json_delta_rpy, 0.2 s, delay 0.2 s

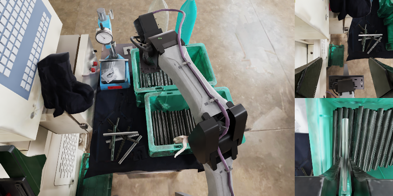R 493 -30 153, 49 12 -86, 9 -99 -9, 10. L 155 234 369, 81 -1 -59, -1 -100 0, 87. Camera 107 -10 706, 43 -2 -90, -5 -100 0

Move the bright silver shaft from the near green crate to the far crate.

{"right": {"position": {"x": -2.1, "y": 0.1, "z": -4.0}, "rotation": {"roll": -0.3, "pitch": 0.6, "yaw": 0.0}, "grip": 0.00}}
